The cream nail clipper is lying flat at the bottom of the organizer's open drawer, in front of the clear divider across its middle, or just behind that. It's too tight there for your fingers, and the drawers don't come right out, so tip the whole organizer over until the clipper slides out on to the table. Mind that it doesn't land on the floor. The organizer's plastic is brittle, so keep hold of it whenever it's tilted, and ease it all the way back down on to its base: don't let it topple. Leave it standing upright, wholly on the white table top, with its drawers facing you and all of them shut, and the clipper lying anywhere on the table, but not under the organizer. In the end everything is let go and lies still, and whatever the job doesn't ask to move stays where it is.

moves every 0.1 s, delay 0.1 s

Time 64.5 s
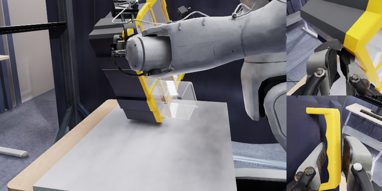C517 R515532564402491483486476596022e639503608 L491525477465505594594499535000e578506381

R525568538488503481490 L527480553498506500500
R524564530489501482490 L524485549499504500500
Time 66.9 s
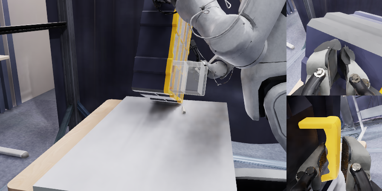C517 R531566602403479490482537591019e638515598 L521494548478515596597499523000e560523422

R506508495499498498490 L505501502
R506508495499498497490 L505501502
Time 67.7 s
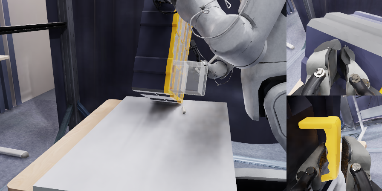C517 R531566602403479490482537591019e638515598 L520494547478515596597499522000e560523421

R503500486504500498490 L494510476501500500500
R500497481507499497490 L489515464
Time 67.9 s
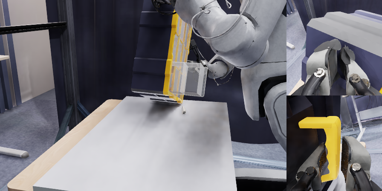C517 R530564599403479490484532593019e640514598 L518496541477513597597500523000e562523415

R497496476510498495490 L484523453501499500500
R496495473512498493490 L480528448501498500500
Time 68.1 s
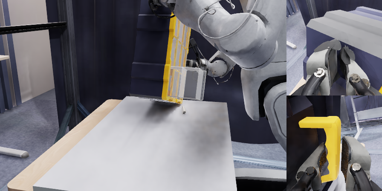C517 R528562595402483489485524596019e641512600 L514500531476511596597500524000e566521406

R496496470514498492490 L479536444501497499500
R495496468514498491490 L479540443501497499500e529489464
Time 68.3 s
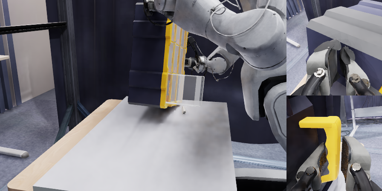C517 R525561590401490488486512598019e643509602 L508507519473510596596500527000e571518398

R496499468512498492490 L481540447501498499500e526490473
R497500470511498493490 L483538453502498499500
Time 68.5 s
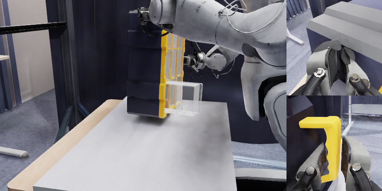C517 R523560584401496487487502599019e643508603 L504515509472509596596500528000e575516393

R497491473509498493490 L485524459
R498482475507498494490 L487511463501499500500
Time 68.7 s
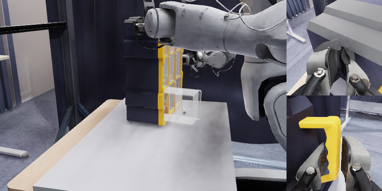C517 R522557581401499487487497599019e643506604 L502518503471507596596499529000e577515390

R497474472510498493490 L482507458501497501500
R495469468512498492490 L479509452501497500500
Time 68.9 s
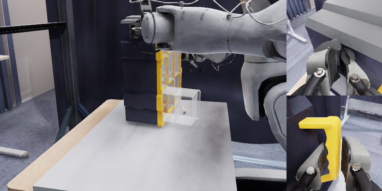C517 R519549574401506487486487598019e643501608 L498519492470505595595499530000e578512386

R493466463513498492490e495486512 L476515447501497500500
R490465459514498491490e490495507 L475519445501496500500
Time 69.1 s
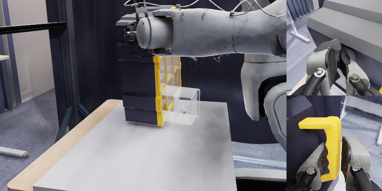C517 R518543569401511488486480597019e642500609 L495521485469504595595500531000e579510384

R487465454515499491490 L475525445501493500500
R485466451515499492490 L476528446502492500500
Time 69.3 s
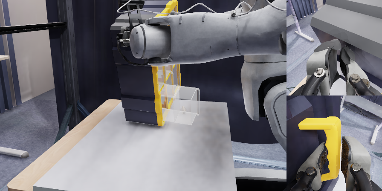C517 R514533558403520490484466593019e637503609 L489526471464502593593500536000e580509383

R483469448515498492490 L478534446501491499500e498492492
R481470446515498492490 L479537447500490499500e496491493
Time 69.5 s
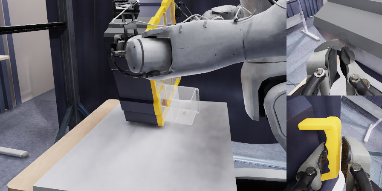C517 R510527548404527493481456588019e628511605 L484533460457500590590499543000e579507381

R479474442515496493490 L491542446497488499500
R477476439515494493490 L501544446497485498500
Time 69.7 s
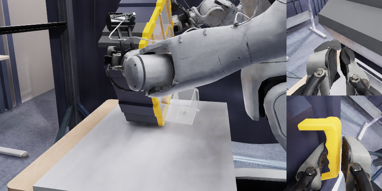C517 R506521538406533495476446581020e615519597 L483541450449501586586500551000e582506380

R476481437516492494490 L510548449497484497500
R475484435516491494490 L512549453498483497500
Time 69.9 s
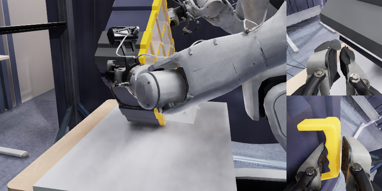C517 R502518529407537495471440574020e604523590 L484548442442503581581500558000e585507380

R474490434516491495490 L513552458498483497500
R474493434516491495490e446501439 L512555461498483497500
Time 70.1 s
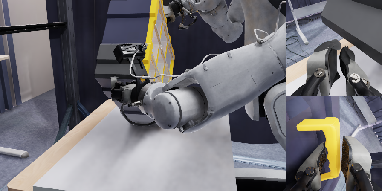C517 R497516516410542495465432565020e591525579 L486558434432505573573500568000e589509382

R477495442517492496490e458497443 L513553473499482497500
R480495450516492496490 L515551484499481497500
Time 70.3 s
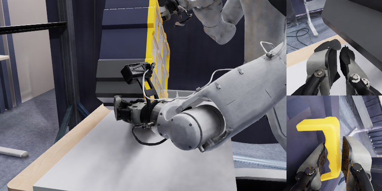C517 R492516505412547495458426553020e582524568 L488568427423507563564500577000e592512385

R485494461516492497490 L519544500499482497500
R488494469516493497490 L520538509499482498500
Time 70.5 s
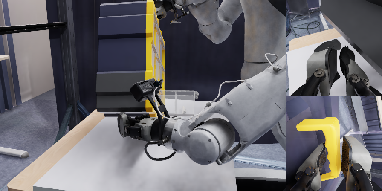C517 R488513495413549496453420539020e575522557 L491579427413509549549500587000e598517392

R491494476516494498490e506506450 L518531517501483499500
R494498481513495497490 L516528521501485499500
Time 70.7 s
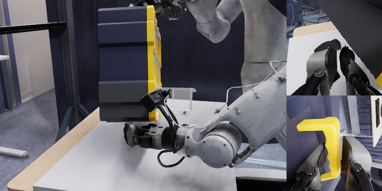C517 R486511492413549499453417530020e575522551 L494584430409509541541500591000e600520397

R497502483512496496490 L510524523501488499500
R498501486512497497490e511501462 L506521525501491499500
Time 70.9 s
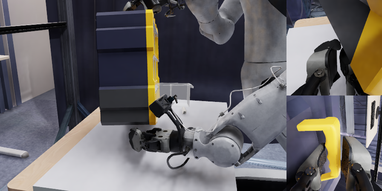C517 R485510489414551502450415519020e577523541 L496590436405510531531500595000e603523405

R499497489510499498490 L501516524501496500500
R501494489508499498490 L501513522
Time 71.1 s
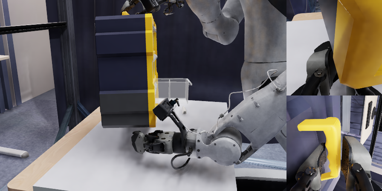C517 R484509488415552505449415513020e579522534 L497593441405509529529499596000e601525409

R502497491506499500490 L510510509
R503501494504499502490 L521508500
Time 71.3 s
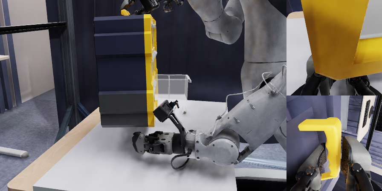C517 R484507488414551506450414512020e579522533 L498594443405508529529499596000e602526410

R503505495505499503490 L536507494
R503504496505499503490 L546504494
